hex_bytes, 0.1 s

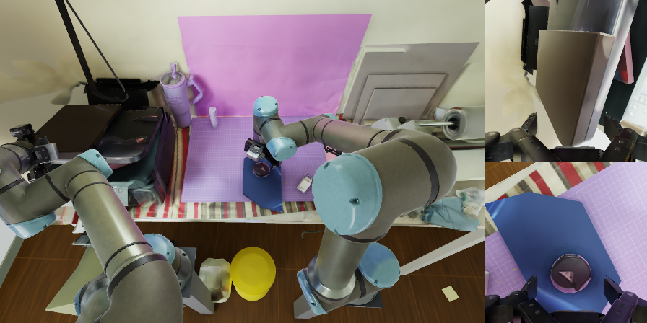R 64 898 591, 0 100 0, -86 0 51, 88. L -590 627 469, -29 67 68, 15 74 -66, 88. Camera 974, -1 83 56, 100 2 0

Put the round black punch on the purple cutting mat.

8048038418008008000007FF82183D800800800000
